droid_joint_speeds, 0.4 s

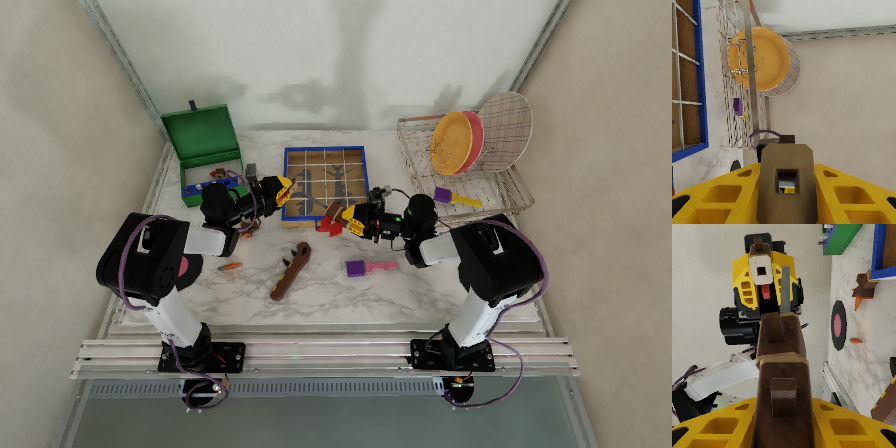R joints 22 102 32 67 -61 89, 302 -46 168, 18 98 -3, -2 -2 -100, 22. L joints -10 102 36 67 46 -87, 386 105 189, 53 -85 3, -6 -1 100, 22. Camera -116 -2 854, 51 -2 -86, -1 -100 2

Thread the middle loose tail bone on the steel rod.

[0.00, 0.00, -0.01, 0.03, 0.01, 0.01, 1.00, 0.00, 0.01, 0.00, 0.01, 0.00, 0.00, 1.00]
